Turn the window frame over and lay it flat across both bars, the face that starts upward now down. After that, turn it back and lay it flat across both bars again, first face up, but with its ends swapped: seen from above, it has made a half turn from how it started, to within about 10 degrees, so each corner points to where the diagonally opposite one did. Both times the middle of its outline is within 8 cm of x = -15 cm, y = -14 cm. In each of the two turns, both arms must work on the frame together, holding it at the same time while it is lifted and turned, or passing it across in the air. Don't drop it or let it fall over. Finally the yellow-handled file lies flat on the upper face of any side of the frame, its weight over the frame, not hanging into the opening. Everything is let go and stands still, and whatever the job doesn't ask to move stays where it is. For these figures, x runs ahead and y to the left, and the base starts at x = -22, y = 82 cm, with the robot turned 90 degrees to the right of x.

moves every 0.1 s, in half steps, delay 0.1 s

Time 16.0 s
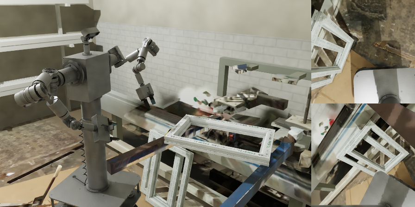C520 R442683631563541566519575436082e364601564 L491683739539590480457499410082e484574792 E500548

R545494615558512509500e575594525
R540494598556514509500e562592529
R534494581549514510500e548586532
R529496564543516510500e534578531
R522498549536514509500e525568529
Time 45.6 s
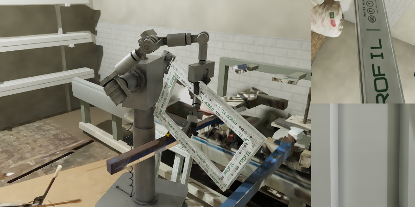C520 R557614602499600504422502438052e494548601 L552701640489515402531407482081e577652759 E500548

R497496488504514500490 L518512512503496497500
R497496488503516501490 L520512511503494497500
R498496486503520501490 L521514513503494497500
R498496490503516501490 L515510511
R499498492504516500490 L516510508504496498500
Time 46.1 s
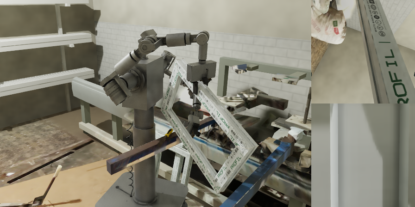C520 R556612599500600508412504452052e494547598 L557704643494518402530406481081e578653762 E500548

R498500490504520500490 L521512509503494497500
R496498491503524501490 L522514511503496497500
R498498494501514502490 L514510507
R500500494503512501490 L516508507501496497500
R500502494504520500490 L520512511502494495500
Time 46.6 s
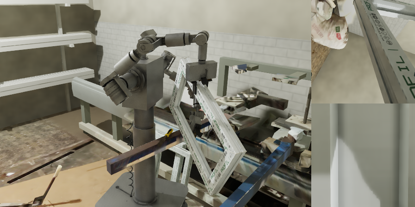C520 R556612597501599511406504467052e493547596 L562707646498521402528406480081e578654765 E500548

R498502494503524503490 L517512510502496495500
R500502494503526503490 L519510510502496495500
R501504493503526503490 L522512511504494494500
R501502497502520504490 L514510507
R501504497503522503490 L514508507502498495500
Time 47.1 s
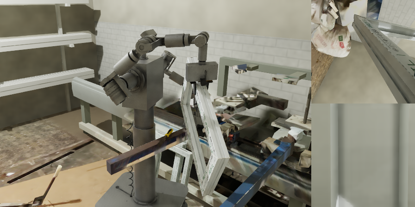C520 R556612595502599513400503491052e492547594 L567710648504523403524405478081e578655768 E500548

R501506497505526502490 L519508510503498490500
R503506497504536505490 L519508510501496491500
R503508497503536507490 L517508510501496491500
R504510500504532505490 L515506511503500490500
R506510500504532505490 L515504509502500488500
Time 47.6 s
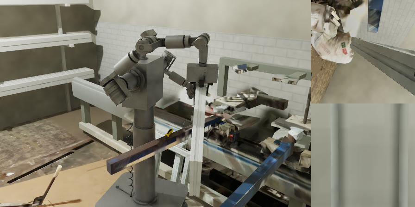C520 R557614594503599516402499520052e493548593 L572712651508524403517404477081e577656770 E500548

R506510500505534507490 L513502510501500487500
R506512500507534506490 L510502509501500487500
R507512501507532506490 L510500509502502484500
R507512501505532507490 L508500510502502484500
R506512500505532507490 L511498511502502484500
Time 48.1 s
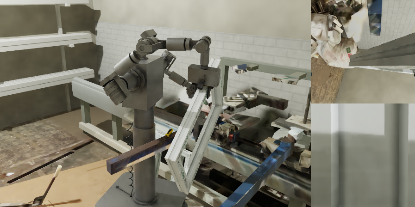C520 R559616594504598520414493550052e495550592 L575713653511525404503403476081e578656772 E500548

R506514500507532508490 L510498509502504484500
R509514501507532508490 L508498510501504482500
R509514501507534508490 L508498510502504480500
R506516500509534507490 L508498510502506480500
R506518500509532507490 L506496510502506480500
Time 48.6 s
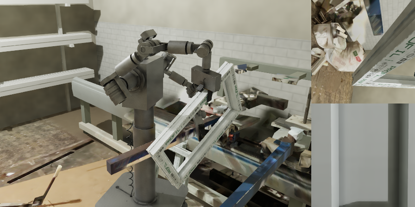C520 R562619593506597525435485575052e496552591 L578712656512525404486405474081e578656775 E500548

R509516501509532507490 L509498511504506479500
R508518499509532507490 L509498511504506479500
R506518500511532506490 L508496510502506478500
R504518500511530506490 L508498510502506478500
R504520500511530506490 L510500509504506479500
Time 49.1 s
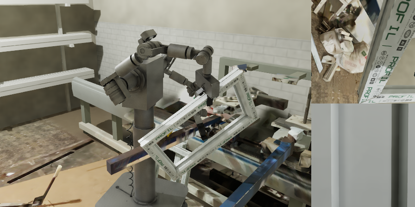C520 R564624592510595531463475589052e497553588 L580711659511525404464411473081e580654777 E500548

R507520501514532507490 L509500507504506479500
R505518502514530507490 L509498505503506481500
R503518501513526505490 L507500506504504483500
R501514502508516503490 L506500504504502488500
R500512504508514503490 L505500502501502491500
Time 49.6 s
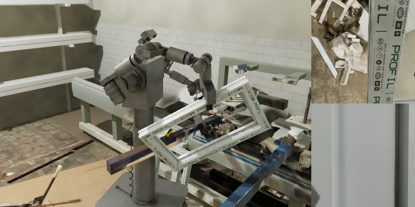C520 R566628591515592537490464593052e496553585 L582711661511527404447420472081e581652779 E500548

R500512506510516503490 L503500503501502491500
R500512506510518504490 L505502502503502492500
R500510504508514503490 L504502500501502493500
R499510507507510501490 L502500499500502494500
R499508509507508501490
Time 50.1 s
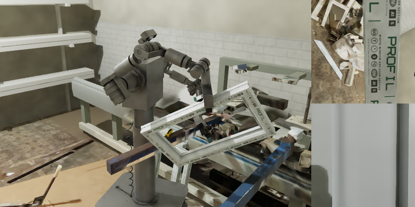C520 R567631591520589540504458591052e495553583 L583711661512527404441424472081e581652779 E500548

R499508509508510503490 L502502499501502497500
R499508507506510504490 L502502499502502495500
R499508507505508502490 L502500499
R499506509504506500490 L502500499
R497504510e503500507 L502502499500500496500
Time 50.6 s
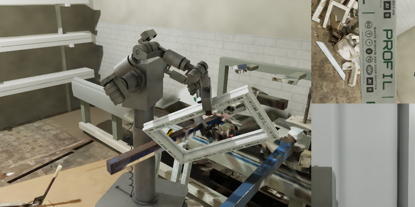C520 R568633590524588542513454588052e494553582 L584712661512528405438427471081e581652779 E500548

R497504510505502502490e505502507
R497506510505502502490 L502502499e504492494
R497506510505504502490 Le506492493
R498506512505504502490
R498506512505504502490 L501502497
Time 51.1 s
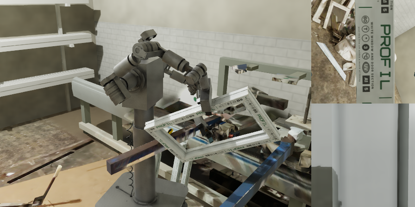C520 R568634590526586544517452586052e494552583 L584712661512527405438427471081e581651778 E500548

R496506512505504502490 L501502497501502497500
R496506512505504502490
R498504512505504502490 L501500497
R498504512505504502490e504500509
R496506512505504502490e504500509 L501502497
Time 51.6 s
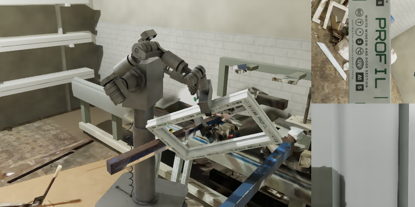C520 R568635590528585545522449583052e494552582 L584712661512528405437428472081e582651778 E500548

R496506512
R496504512
R496502512
R496502512
R496502512
R496502512
R497502510
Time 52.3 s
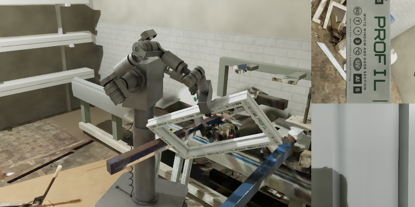C520 R568636591528584545523448582052e494552583 L584712660512528405437428471081e582651777 E500548

R500502504
hold
hold
hold
L498504490
L494508479
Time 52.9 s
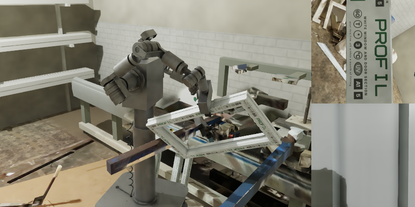C520 R568636591528584546523448582052e494552583 L584712660512528405436428471081e581651777 E500548

L489510474498498501500
L489508479
L492508480
L497508476
L496508474
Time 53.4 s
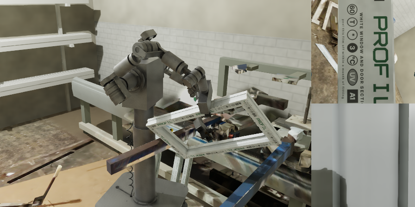C520 R568636591528584546523448582052e494552583 L583714654513527405437428471081e579654771 E500548

L495506478
Re505500513 L497506477
Re506500515 L500508474
L500508474498500501500
L500506478
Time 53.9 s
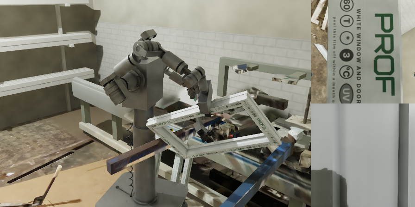C520 R568636591528584546524448582052e495553585 L583716647513527404437428471081e577655763 E500548

L499506477
L500506474
L500506474
L500506474
L502504473
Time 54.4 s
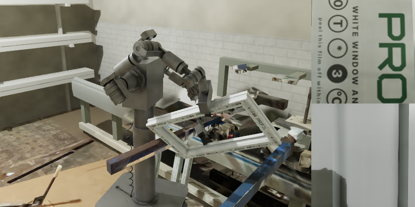C520 R568636591528584546523448582052e495553585 L583718641513526404438427472081e574655756 E500548

L500500485
L500500489500500500494
L502502484500500500494
Re505500511 L500500489500500500492
Re505502513 L498500496500500500493
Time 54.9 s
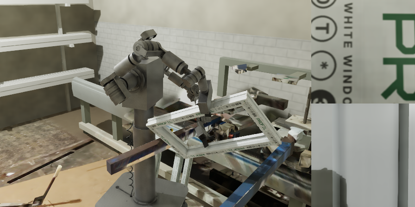C520 R568636591528584546523448582052e495553585 L584719636513526404438427472074e571655751 E500548

L499502498500500500491
L499502498500500500493
L499500498500500500489
L499500498500500500491
R500504500504506498490 L509498507504504498460
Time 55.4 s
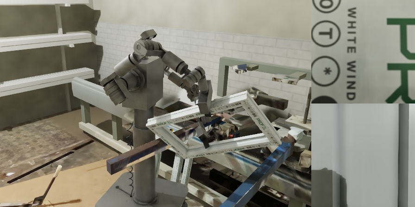C520 R568636591528585546523448582052e496553586 L584719636513527405438427471063e572655750 E500548

R499508498507508497490 L517496515507508497460
R499510498510508498490 L521492515507508497460
R500508500506506500490 L517494510506506498490
R503512497506504500490 L518496512507504497490
R506516493509504496490 L519496516509504496490
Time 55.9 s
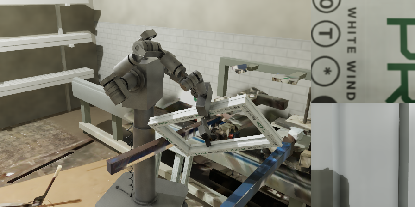C520 R568638591532581549527443577052e495553584 L588718639508532406435430470063e576649750 E500548

R503520492512506497490 L521494515509506496490
R503520492512506497490 L523494514509506496490
R506520493510504498490 L524494516509504496490
R503514497508504499490 L515496511507504497490
R503514497507504497490 L515494511507504497490
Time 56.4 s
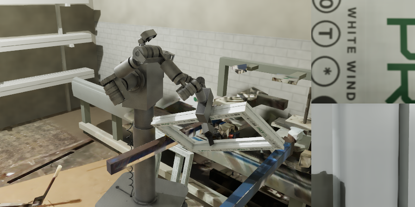C520 R569643589536575555529435570052e496557577 L593718644505541409432434467063e581640750 E500548

R503518497510504498490 L519494516509504496490
R504520498510502498490 L520494518509504494490
R503520497509502496490 L519494516509504494490
R503520497509504496490 L521492515509504494490
R504520498510504498490 L521492515509504496490
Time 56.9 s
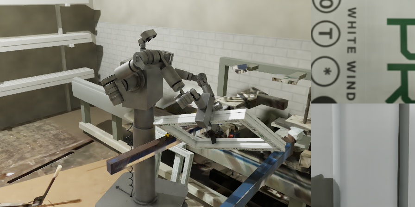C520 R570648588540569559529429564052e497561572 L598717648503548413430439464063e583632749 E500548

R503518501510504498490 L518494517509504496490
R501520502509502496490 L518492518509504494490
R502520504509502496490 L520492518507504495490
R503520503509504496490 L519492516509504494490
R502520504509502496490 L520492518509504494490
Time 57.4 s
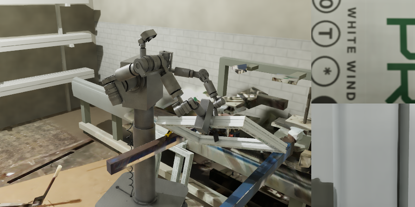C520 R571653588545563564529422556052e498566567 L603715654502556417427445461063e585625748 E500548

R502518504509502496490 L520492518509504494490
R502518506509504496490 L518492517509504494490
R501520508509502496490 L519492516507504495490
R501520508509502496490 L518492518509504494490
R501520508507504495490 L518492518509504494490
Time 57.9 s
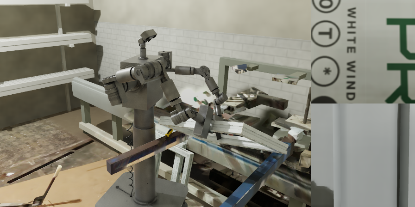C520 R572658590549555567527417548052e499572562 L608713659502562422423450459063e585618746 E500548

R501520508507504495490 L520492518509504494490
R501518508509502496490 L518492517507504495490
R499520509509502496490 L518490517507504495490
R500522511509502494490 L518492518508504493490
R501520513509502494490 L518492518508504493490
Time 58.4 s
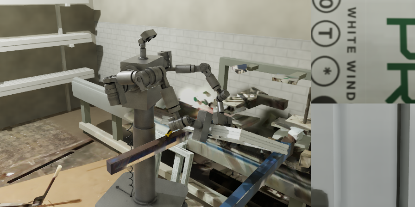C520 R573663592553548570525412541052e500578559 L613711664502568427420457458063e585612744 E500548

R499520513507502497490e511524500 L518490517509504494490
R501520513507502497490e511524500 L518490517509504494490
R501520513509502496490 L518492518507504495490
R500522515509504494490 L518492518506504493490
R499522518507504495490 L518492518508506493490
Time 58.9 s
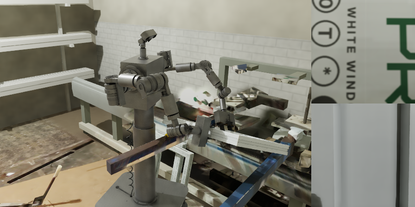C520 R573669595557540571522408534052e502585557 L617710669503573432417464457063e584607743 E500548

R500522517509502496490 L518492518509506494490
R500522517509502494490 L518492518509504494490
R499522518507504495490 L518490518508504493490
R499520518507502495490 L518492517506506493490
R499522518509502494490 L516494517507506495490
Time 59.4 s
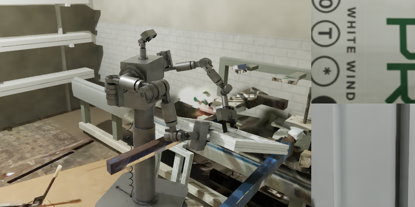C520 R574674599562532572519405526052e504593556 L622708674504578437414471457063e584604742 E500548

R499522518507502495490 L516494517508504493490
R499522520507502495490 L516492517506504493490
R501520519509504494490 L516492517506506493490
R499522520507504495490 L518494517506506493490
R499520520507502495490 L515492516507504495490
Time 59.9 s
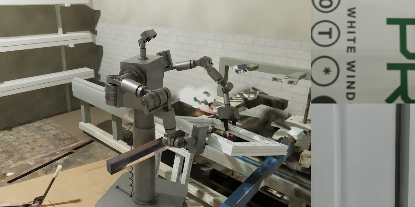C520 R574680604565524572515403519052e506603556 L626706679506581442412477459063e583601741 E500548

R499520520507502497490 L513494516507504495490
R499522520507502495490 L515494516506506493490
R500520522507502495490 L515496516506506493490
R499520520505502496490 L514496514506504493490
R498520520507502495490 L512496514507504495490
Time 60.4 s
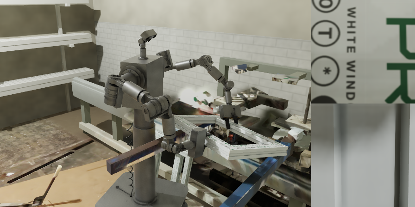C520 R574685608568518571512402513052e508612557 L630705684508584447410483460063e583600740 E500548

R499520520507502495490 L513494516505506496490
R500520522505502496490 L512496514504506494490
R500520522505502496490 L512500513506506493490
R499520520505502496490 L512500513507506495490
R498520520505502496490 L510500515505506496490
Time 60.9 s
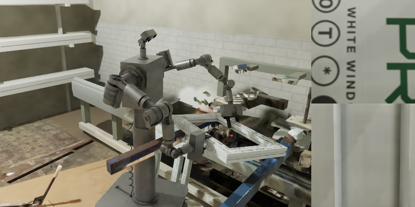C520 R575691613571511570508401507052e508622560 L633704688509587451408488462063e582599740 E500548

R498522520505502496490 L510498513504504494490
R499520520505502496490 L510498513504506494490
R499520520505502496490 L511502511504506494490
R499522520505502496490 L509506511504506494490
R499522520503502497490 L509506511505506496490
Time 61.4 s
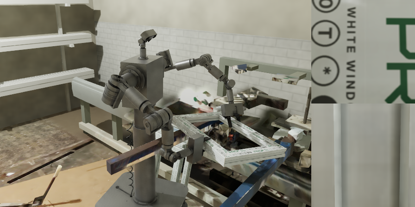C520 R575696618573506568505400503052e509631563 L635704691511588454407493464063e582599740 E500548

R499520518503502497490 L508506510505506496490
R498518516503502497490 L506504510503504497490
R499512513 L504502505
R499510509501500497490 L503504503501504497490
R499514509 L504508505
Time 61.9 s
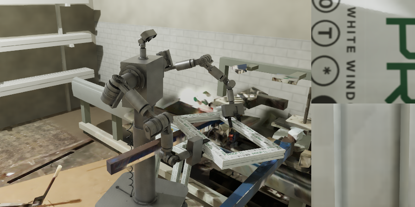C520 R575701621574503567503400501052e508638566 L637706694512589456406496466063e583600740 E500548

R498516512501500497490 L504508505503504497490e496508491
R497514510 L503508503503504497490e495506489
R497512510501500497490 L503508503
R499510507 L502506504
R499506507 L502504504
